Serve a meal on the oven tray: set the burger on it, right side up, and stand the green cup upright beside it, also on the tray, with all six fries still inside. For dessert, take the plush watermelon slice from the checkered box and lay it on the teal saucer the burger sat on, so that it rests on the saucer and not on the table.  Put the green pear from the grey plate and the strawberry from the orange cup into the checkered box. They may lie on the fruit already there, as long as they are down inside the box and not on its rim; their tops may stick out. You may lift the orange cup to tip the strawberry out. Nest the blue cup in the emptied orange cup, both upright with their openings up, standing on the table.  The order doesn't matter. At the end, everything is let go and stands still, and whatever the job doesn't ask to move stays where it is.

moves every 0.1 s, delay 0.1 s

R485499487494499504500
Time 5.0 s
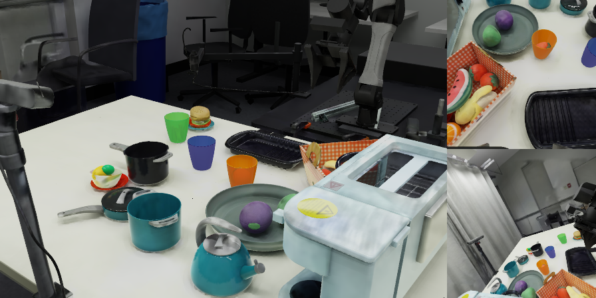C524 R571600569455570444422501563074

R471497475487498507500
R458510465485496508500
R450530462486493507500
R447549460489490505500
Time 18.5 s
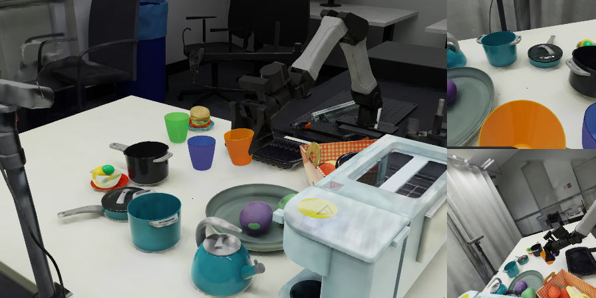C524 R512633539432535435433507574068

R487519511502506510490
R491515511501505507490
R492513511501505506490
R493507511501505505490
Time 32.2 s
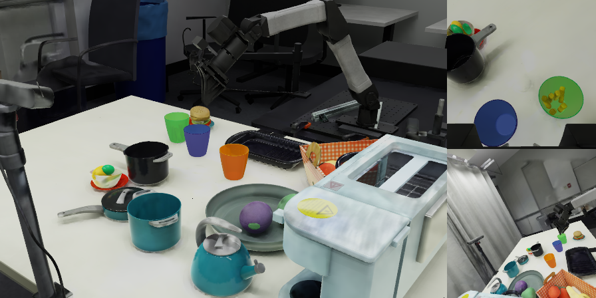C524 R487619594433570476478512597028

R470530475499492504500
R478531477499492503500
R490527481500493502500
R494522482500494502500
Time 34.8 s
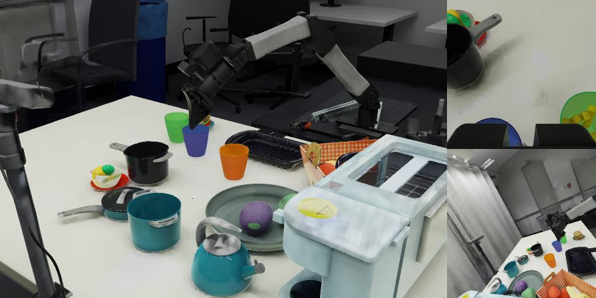C524 R478634587433568471471512595002

R501485501
R501494501
R501502501
R501506502
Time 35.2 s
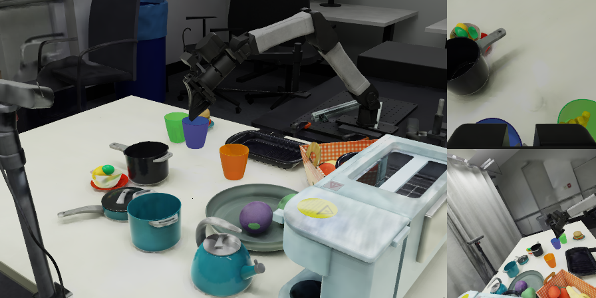C524 R478628587430565470471512595002

R501506501
R501506501
R501506501
R501506501
R501506500
R501506500
R500505500
R500505501
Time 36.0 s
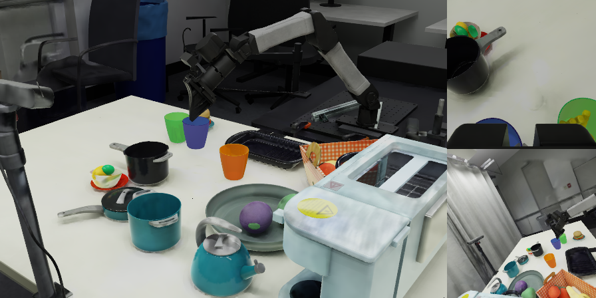C524 R478628587431566470470512595002

R501483497499499503498
R503461494498498506498
R515449484499494505498
R527436474499491505498
R540427460500486503498
R550424451500482502498
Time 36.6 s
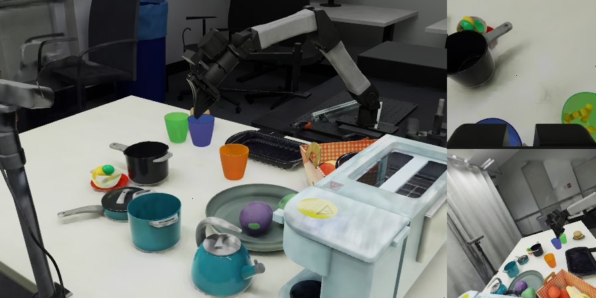C524 R483624584434568468467511594002

R550444455501483498498
R549470466503485493498
R539489481504489492498
R531496490504492492498
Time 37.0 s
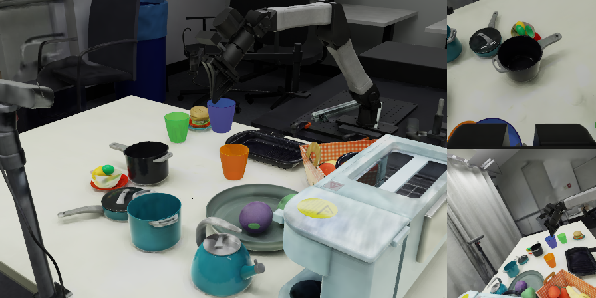C524 R497609569442569457451512586002

R519494496503496495498
R510489497
R503487496
R501490495
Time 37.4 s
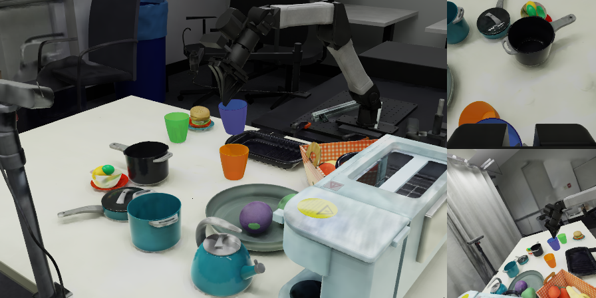C524 R503610569449575458448512585002

R500489495499499503498
R499489494498499503498
R499490495498499503498
R498491496499499503498
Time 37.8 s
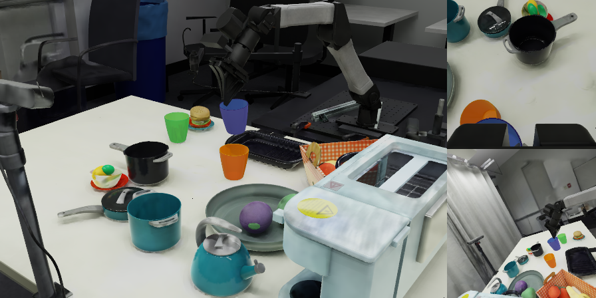C524 R503610568449575458448512585002

R498493498
R498494499
R499498500
hold
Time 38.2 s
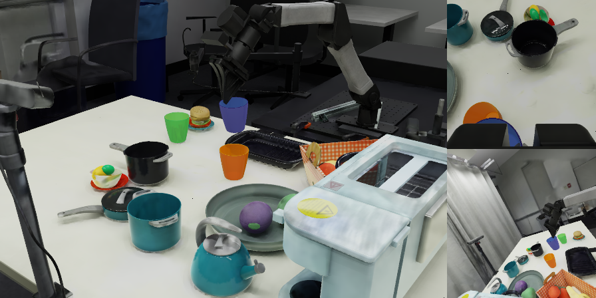C524 R503608568448574457447512584002

R499498500
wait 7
R497497489498499502498
R495495479497497504498
R492494462495494507498
R488497449494493509498
R491515451496493505498
R495534458499494500498
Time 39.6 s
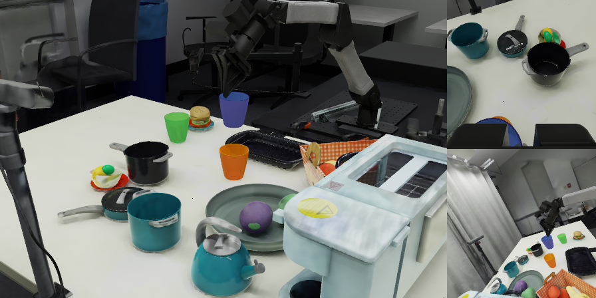C524 R502601557444566450441510580002

R499542477501497496498
R499539491501499496498
R497545499502500496498
R497551501502501496498
